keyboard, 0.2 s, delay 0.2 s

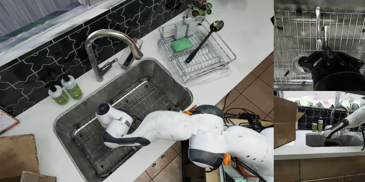R -117 1105 256, 11 99 -13, -76 0 -65, 16. Camera 1151, 1 89 46, 100 -1 0

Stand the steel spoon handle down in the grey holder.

-
